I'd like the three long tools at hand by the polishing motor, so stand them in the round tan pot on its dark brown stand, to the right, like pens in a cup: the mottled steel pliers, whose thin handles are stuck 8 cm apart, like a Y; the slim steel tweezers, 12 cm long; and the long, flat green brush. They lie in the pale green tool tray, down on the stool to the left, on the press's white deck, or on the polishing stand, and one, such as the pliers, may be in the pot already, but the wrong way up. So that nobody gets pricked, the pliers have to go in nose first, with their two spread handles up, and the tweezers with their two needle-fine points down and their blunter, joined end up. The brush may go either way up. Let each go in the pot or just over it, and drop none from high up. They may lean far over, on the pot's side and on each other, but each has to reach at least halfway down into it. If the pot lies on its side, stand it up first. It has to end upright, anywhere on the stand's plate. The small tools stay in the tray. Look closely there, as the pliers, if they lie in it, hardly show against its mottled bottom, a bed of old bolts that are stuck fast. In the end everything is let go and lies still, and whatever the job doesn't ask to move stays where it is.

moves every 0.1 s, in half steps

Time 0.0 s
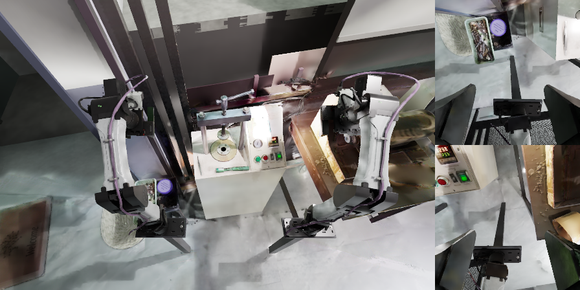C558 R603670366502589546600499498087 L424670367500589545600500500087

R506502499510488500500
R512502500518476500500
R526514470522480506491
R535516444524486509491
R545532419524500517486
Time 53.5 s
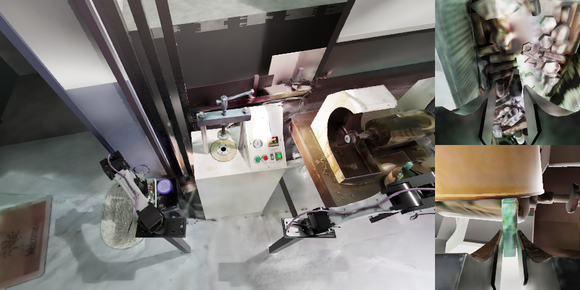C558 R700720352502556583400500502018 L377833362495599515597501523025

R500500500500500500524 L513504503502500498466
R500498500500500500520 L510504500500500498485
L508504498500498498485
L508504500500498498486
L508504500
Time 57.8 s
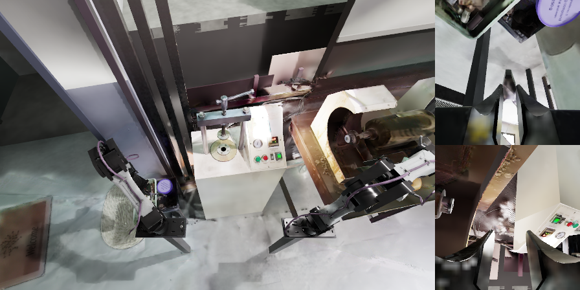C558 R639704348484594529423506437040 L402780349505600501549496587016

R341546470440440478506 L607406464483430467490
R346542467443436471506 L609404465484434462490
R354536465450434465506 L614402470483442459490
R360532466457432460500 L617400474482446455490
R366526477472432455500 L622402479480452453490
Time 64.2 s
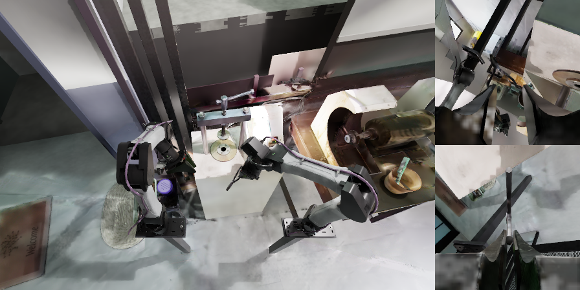C558 R524716346470591528582540458007 L469719353552579467497540592033

R656472455450472506493 L482504512555494501500
R650464457456484515493 L482510514547496502500
R645462462463500520493 L486510511533496503500
R642464464468514523493 L488508502523496503500
R639472463474530522493 L489506504517498503500
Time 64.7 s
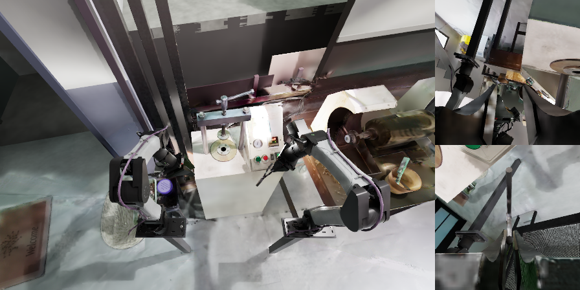C558 R558711350466593514574536443007 L468719351553583481496525597033

R637478463478540521493 L489506508515498503500
R634482458483548518493 L490506512515498503500
R632484458487552515493 L490504512515498503500
R629484461495548513493 L490504512515498503500
R626482466502542512493 L490504512515498503500
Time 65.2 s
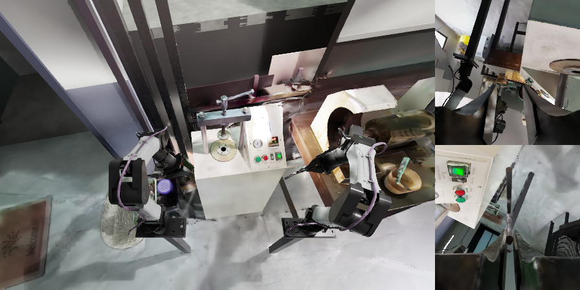C558 R593709348472593524541535416007 L468720351553583483495523597033

R630476479517528505493 L492504512513500503500
R640470497528518496493 L494504509509500502500
R644464505536504488493 L497504505
R646462506539496482493 L498504502
R651464508543486473493 L500502500
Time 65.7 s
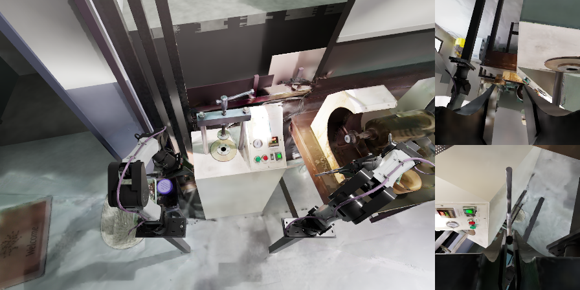C558 R626706345485590541528543414007 L467720352552585488494518598033

R655464509546478466493 L500500498
R657466508544472458493
R661464507545466452493
R662464505544462444493
R664464503542458438493
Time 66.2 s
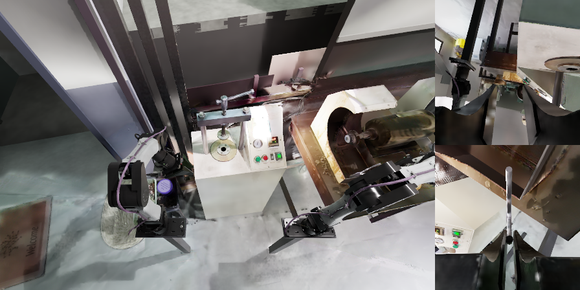C558 R659703342502582557550549428007 L467720352552585488494518598033

R664466501539456433493
R666464500538452427493
R667464500535450421493
R669462500532448416493
R655462498528452419493
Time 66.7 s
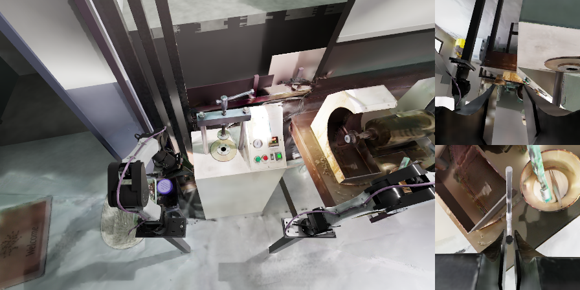C558 R692702337519568571582529450007 L467720352552585488494518598033

R639464500525456423493
R611466502521462434493
R589466506519466443493
R560472506515478462493
R540478506512488479493
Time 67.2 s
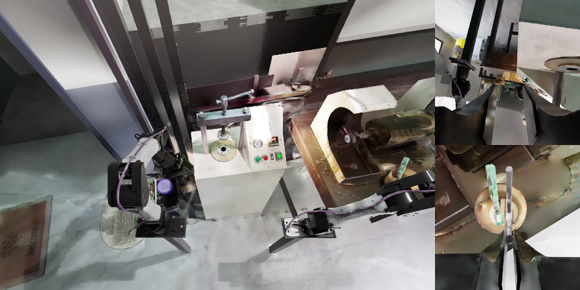C558 R710701334526558577594504465007 L467720352552585488494518598033

R522480508512492489493
R515480511512494491493
R509482512513494493493
R509482512513494493493
R507482513513494495493
R506482511511494496493
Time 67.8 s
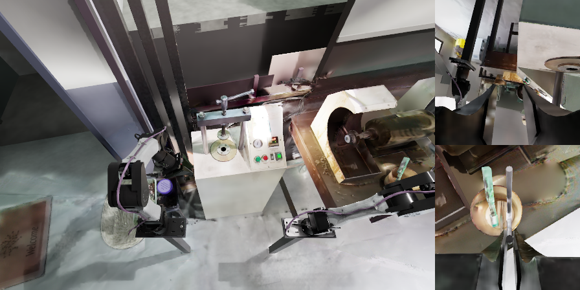C558 R712700334526556578594503466007 L467720352552585488494518598033

R506484511509494496493
R508486507507496496493
R503492505505498497493
R500496502
hold
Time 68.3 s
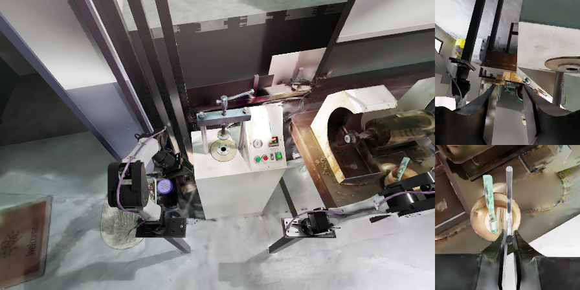C558 R713698335526552581595502469007 L467720352552585488494518598033

hold
R498504498
R498504498
R498504498
R496504499
R496504499
R496502499
hold
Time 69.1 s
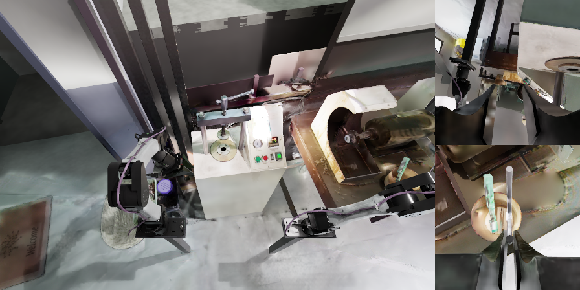C558 R713699335526552581595502469007 L467720352552585487494518598033

R500496498
hold
R513506512497498496493
R525514523494496493493
R535542530496494489493
R543570530497494486493
R530592524496496491493
R515606515
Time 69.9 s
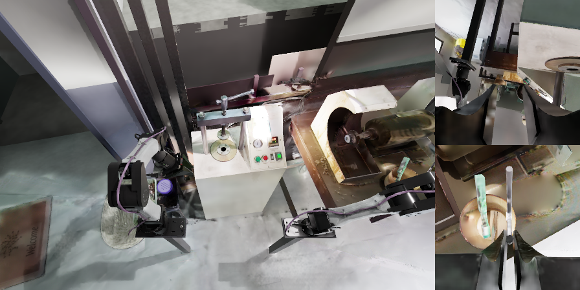C558 R716707338526551582596499470007 L467720352552585487494518598033

R508596511496498499493
R510582508
R512566508497500496493
R508560509
R504550507496498503493
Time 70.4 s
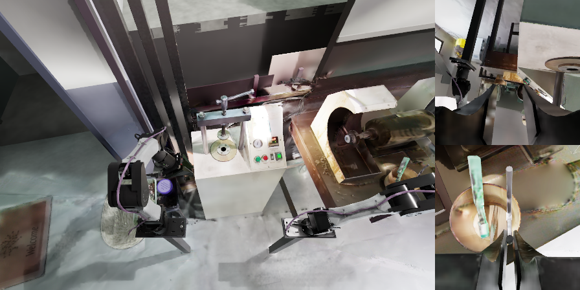C558 R716719338526551582596499471007 L467720352552585487494518598033

R497546507495498507493
R495536507495498507493
R497528507497498505493
R497524507
R497524507497498505493
R497524507
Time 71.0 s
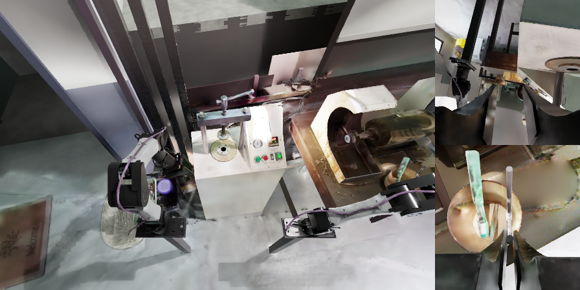C558 R715721338525552582596501471007 L467720352552585487494518598033

R497524507
R497520507
R497512507
R499504504
hold
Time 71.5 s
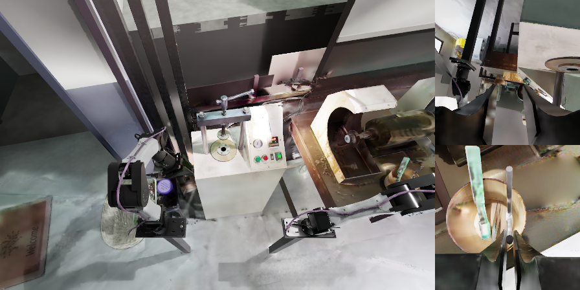C558 R715725339523553582596502472007 L467720352552585487494518598033

hold
R502498498
R502496498
R502496498
R500496498
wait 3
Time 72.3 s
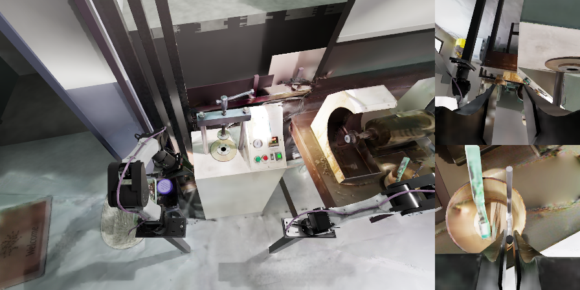C558 R715725339523553581596502472007 L467720352552585487494518598033

hold
hold
R502498500500502500524
R502498500500502500524
R502498500500502500520
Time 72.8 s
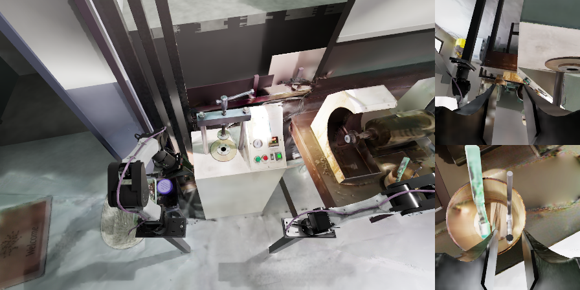C558 R715724339523553581596502472030 L467720352552585487494518598033

hold
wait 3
R487488486500498502500
R470476476501494506500
R458440454502492508500
R449402433504492509500
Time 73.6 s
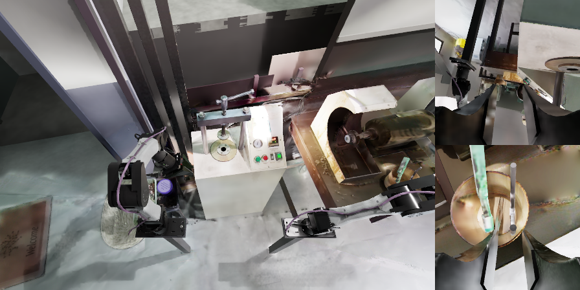C558 R713723335521555581596505472030 L467720352552585487494518598033

R457380431505494503500
R456374444504496501500
R467398468504496497500
R480424482503498495500
R483454497
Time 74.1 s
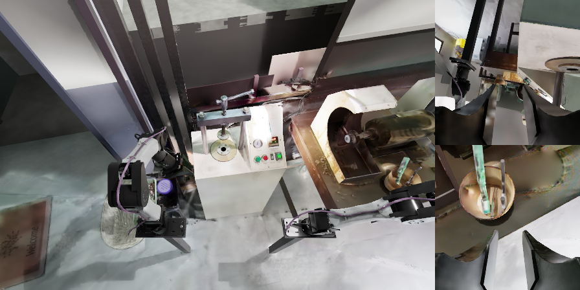C558 R713707323525555580595501470030 L467720352552585487494518598033

R482470502
R481474506504496499500
R481476506504496499500
R483476506504496499500
R483476506504496499500
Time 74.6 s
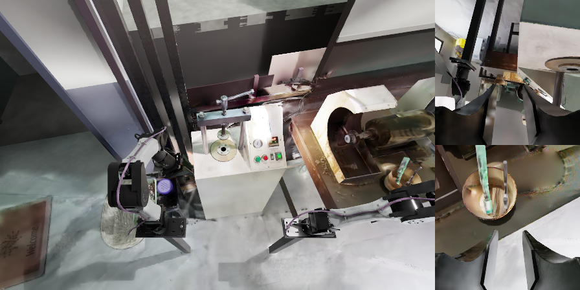C558 R712705324524555580595502470030 L467720352552585487494518598033

R487480505
R493488504
R498496500
hold
hold
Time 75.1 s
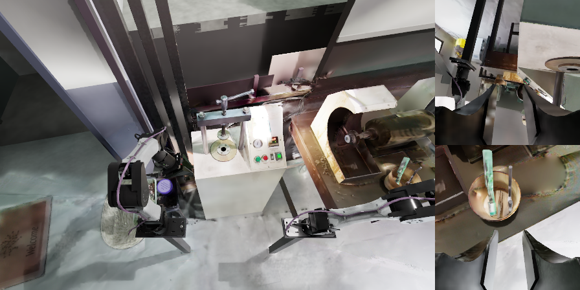C558 R711702324523554581596502472030 L467720352552585487494518598033

R502504500
R504502499
R502504500
R502502500
R502502500
